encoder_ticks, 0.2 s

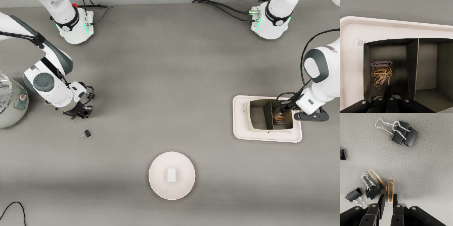R joints -39 32 44 -134 -49 149 -139, 483 -421 20, 0 -1 -100, -10 100 -1, 18. L joints -10 13 10 -138 -25 147 21, 484 500 78, -3 -20 -98, 0 -98 20, 1. Camera 835 42 1035, -34 -4 -94, -1 100 -4
1610,2409,2548,518,1496,3746,467,18,1940,2200,2157,480,1763,3716,2291,1

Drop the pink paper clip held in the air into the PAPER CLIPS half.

1625,2430,2532,533,1486,3749,486,18,1947,2200,2147,470,1728,3737,2323,0
